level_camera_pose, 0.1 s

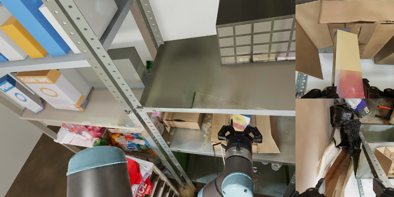R 406 501 130, 11 88 46, -97 -1 26, 87. L 97 733 406, 24 43 87, -96 0 26, 47. Camera 929, -27 73 63, 94 35 0
R601625283511588546403499526087 L524683352524543587404500526047

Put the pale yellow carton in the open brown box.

L525689353523547585404500526007
